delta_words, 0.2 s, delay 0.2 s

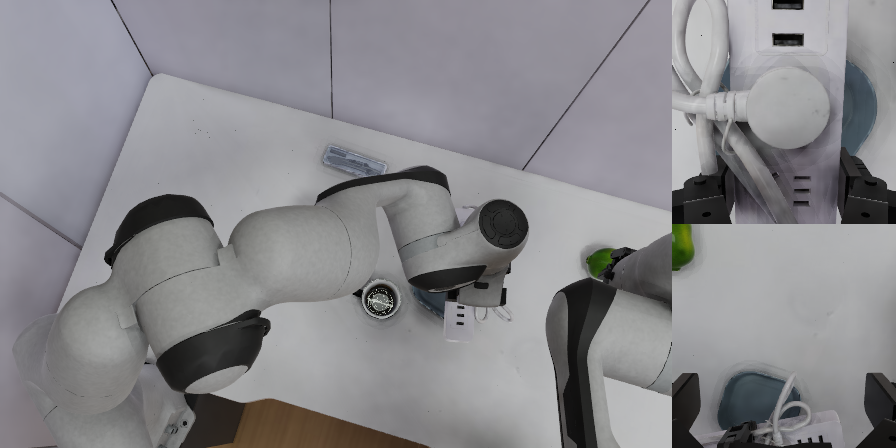R 376 1050 162, -1 100 0, -30 0 -95, 85. L 215 1257 258, -1 100 1, -100 -1 9, 46. Camera 1388, -1 96 27, 100 1 0

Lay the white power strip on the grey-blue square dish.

L left 4 down 54 away 1 tipaway 0 close 40
